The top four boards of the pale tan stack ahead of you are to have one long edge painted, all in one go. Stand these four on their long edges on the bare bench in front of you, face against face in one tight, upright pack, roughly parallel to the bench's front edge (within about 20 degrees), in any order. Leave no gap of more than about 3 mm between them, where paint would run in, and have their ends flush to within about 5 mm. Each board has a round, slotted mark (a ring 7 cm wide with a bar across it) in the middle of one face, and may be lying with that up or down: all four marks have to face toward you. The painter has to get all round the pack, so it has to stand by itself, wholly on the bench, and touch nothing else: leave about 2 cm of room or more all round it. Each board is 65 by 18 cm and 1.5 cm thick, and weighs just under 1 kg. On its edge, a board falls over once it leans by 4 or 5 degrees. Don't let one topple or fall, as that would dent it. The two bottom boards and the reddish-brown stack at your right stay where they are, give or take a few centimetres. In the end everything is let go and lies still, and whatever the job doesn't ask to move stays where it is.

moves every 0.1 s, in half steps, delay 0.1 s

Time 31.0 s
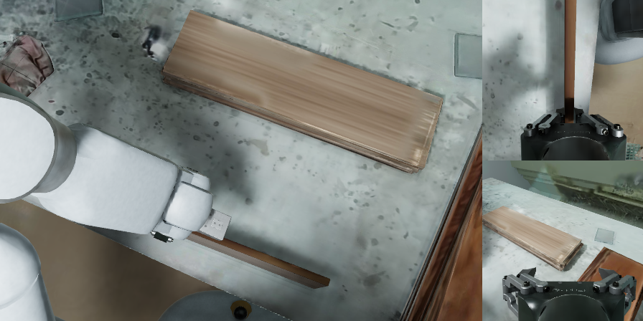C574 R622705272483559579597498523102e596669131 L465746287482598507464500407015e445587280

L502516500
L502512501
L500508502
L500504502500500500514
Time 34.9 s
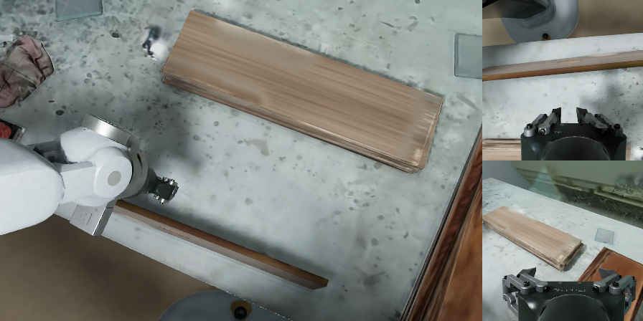C574 R622705272483559579597498523102e596669131 L470719299518597513417508555026e400582252

L503502495517594510500e475520506
L503500495510552506500e503496497
L497500497500514502500
hold
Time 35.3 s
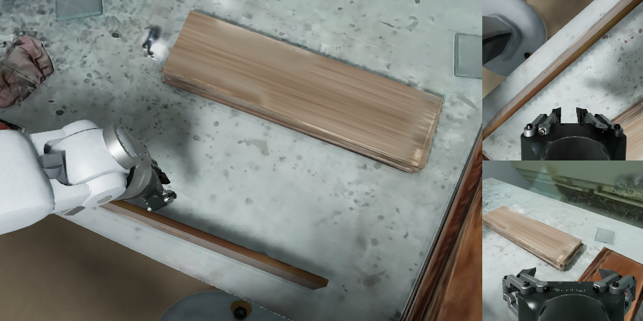C574 R622705272483559579597498523102e596669131 L471719297519597512455498589026e394587253

hold
hold
hold
L498502509502500501500e503500505
L495508532507504504500e513500520
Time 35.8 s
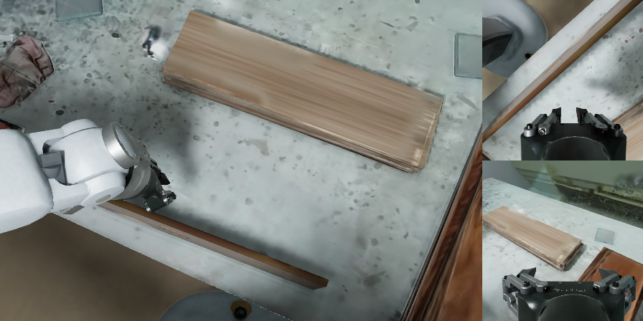C574 R622705272483559579597498523102e596669131 L471719298519597512455498589026e394587254

L494518563512510509500e526502541
L497526591520514514500e540508563
L506532614524518515500e550516579
L519540625526524516500e559528591
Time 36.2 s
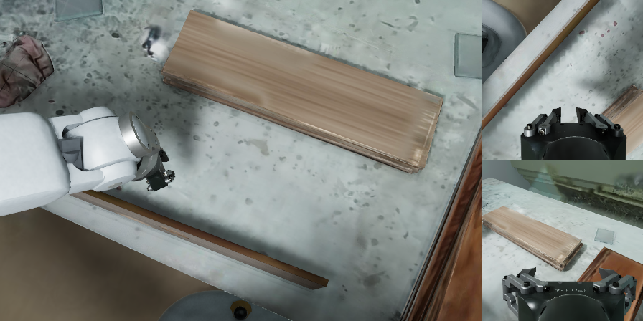C574 R622705272483559579597498523102e596669131 L470723312513597522464484592026e400589263

L536550635528530516500e565542600
L560558632528534512500e572556604
L583566624529538510500e574572604
L606574608528540506500e575588599
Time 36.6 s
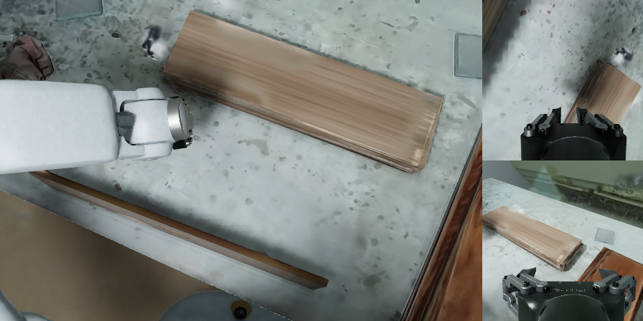C574 R622705272483559579597498523102e596669131 L479734339510591539489462592026e413598283

L625582583525538500500e575600589
L637584564523538494500e572608578
L639582539521536493500e564610563
L630576519517532492500e559608548
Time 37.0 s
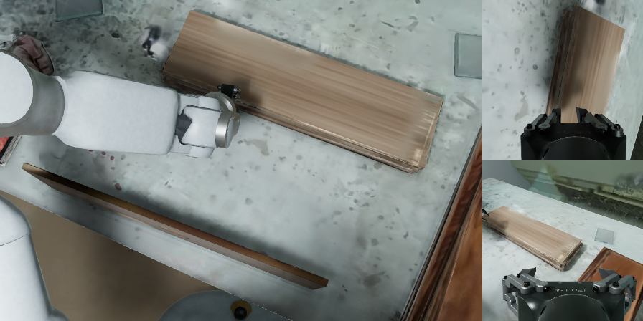C574 R622705272483559579597498523102e596669131 L505750354523583551515445582026e428618300

L622568502512528489500e550598536
L602554496510520489500e540584523
L576540492508514492500e530564515
L546522493505510495500e518538508
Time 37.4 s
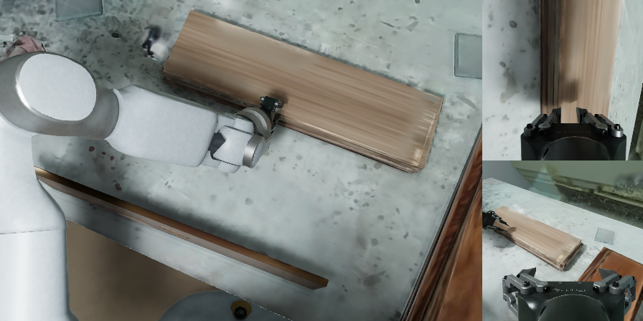C574 R622705272483559579597498523102e596669131 L528763354538576553526437573026e437636307

L516508498e505514503
L504500501
L504500499
hold
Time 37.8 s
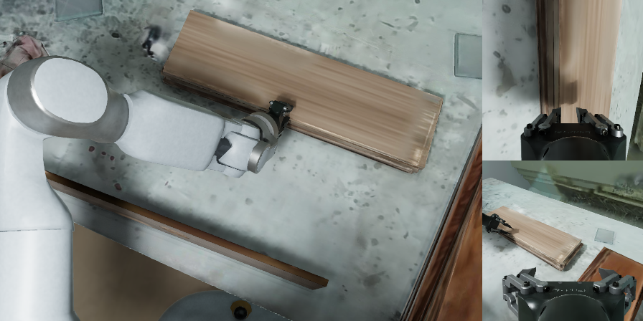C574 R622705272483559579597498523102e596669131 L531765354541575553527435571026e439640308

hold
L504504499500500500514
L504508499500500500514
L504512501500502500530
L503516503500502500523
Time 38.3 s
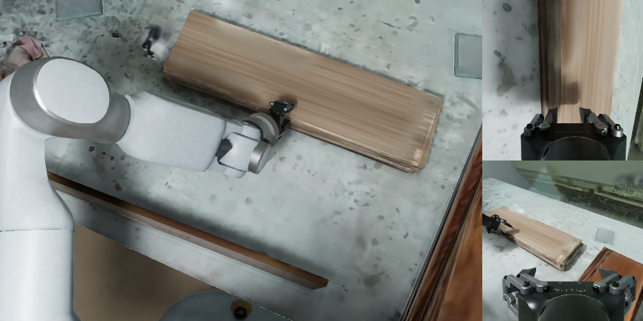C574 R622705272483559579597498523102e596669131 L532766354541575552527435571041e439641308

L500520502500502500534e497522503
L502522500500502500523e495524503
L503522503498500500525
L504520507500500500515
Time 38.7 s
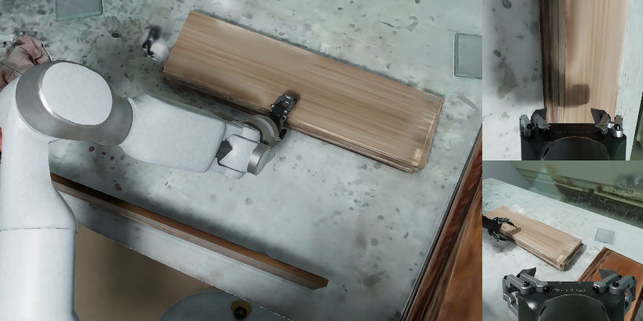C574 R622705272483559579597498523102e596669131 L533770354542575552528435571078e440645308

L505520511500500500509
L504524509
L503522512
L502524510
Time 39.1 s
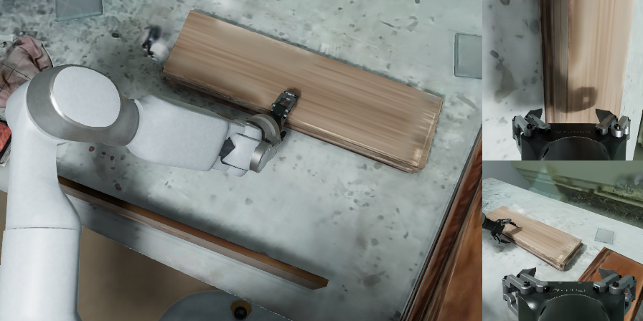C574 R622705272483559579597498523102e596669131 L534774356542575552528435571090e441648309

L498524500
L496522491e494522499
L494520483e492520500
L492520483
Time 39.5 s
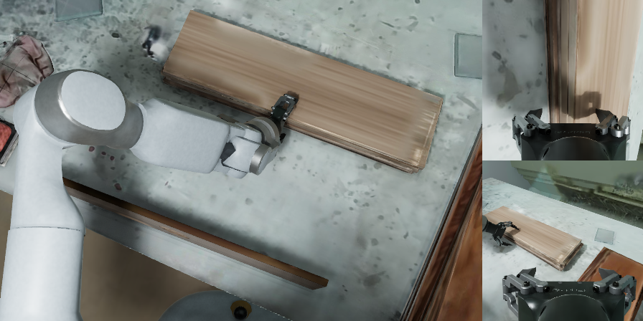C574 R622705272483559579597498523102e596669131 L534778356542574552528435571090e442652309

L491524478
L487530470
L485536464
L482540457495502503500
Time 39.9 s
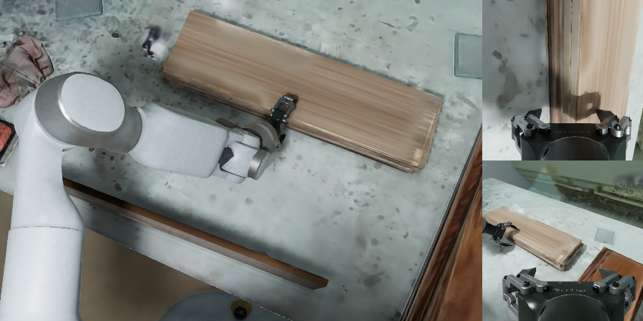C574 R622705272483559579597498523102e596669131 L534778356543572554526432569092e441654309

L478542450493502504500
L476544442491502504500
L475546438491502506500
L472550435489502507500
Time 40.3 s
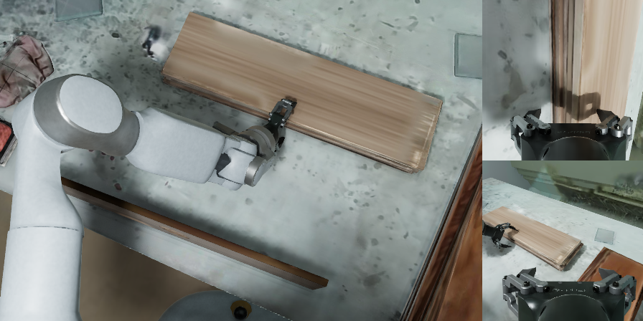C574 R622705272483559579597498523102e596669131 L533779354544570556526430567094e440655309

L471550431487500507500
L468550427487500507506e508506500
L470550425487502507500e508502500
L467550423487504507500
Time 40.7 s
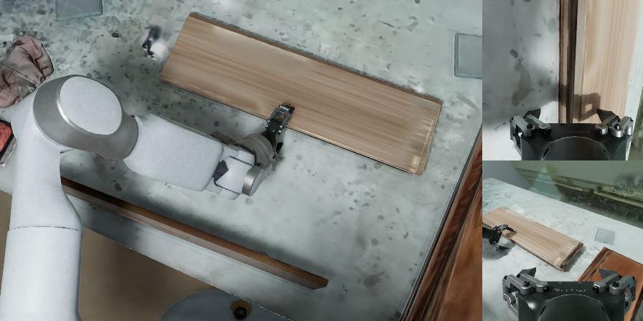C574 R622705272483559579597498523102e596669131 L532779351544569557524429566095e440656309

L465548422485502508500
L465548422485502508500
L469548431485502508500
L475536446486502510500e513492501
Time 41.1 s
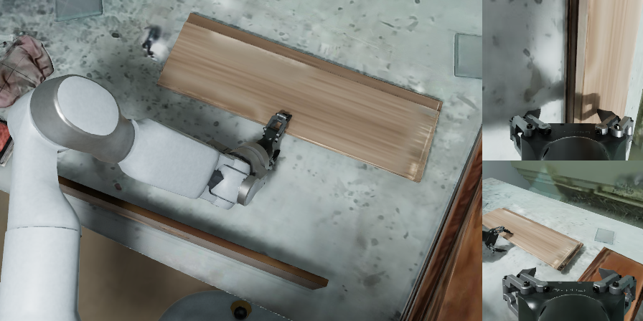C574 R622705272483559579597498523102e596669131 L530779346545569557525429566095e439655309

L477524456486502510500e513482501
L484508469487502507500
L490494486491500506500
L494488493493500504500
